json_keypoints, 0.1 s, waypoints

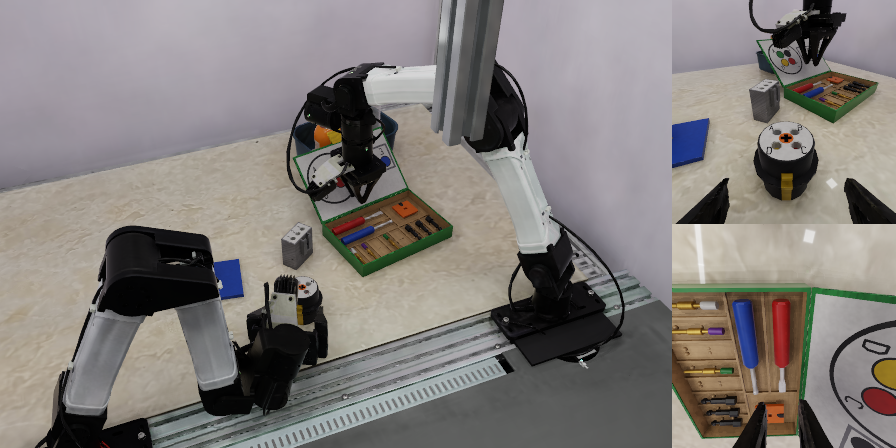R 339 -178 89, 3 -5 -100, 98 19 2, 24. L 110 31 68, 86 -50 -14, -50 -87 1, 79. Camera -643 245 909, 72 -27 -64, -36 -93 -1
{"right": {"points": [335.2, -172.5, 208.4, 317.3, -182.7, 88.2, 360.4, -174.3, 89.0]}, "left": {"points": [7.2, 90.9, 84.3, 85.4, -11.4, 68.2, 134.7, 74.2, 67.2]}}

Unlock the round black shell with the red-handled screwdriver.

{"right": {"points": [337.6, -172.4, 190.6, 316.4, -180.1, 70.7, 359.0, -171.7, 70.5]}, "left": {"points": [7.0, 90.8, 84.0, 85.4, -11.6, 67.4, 134.8, 75.0, 66.7]}}
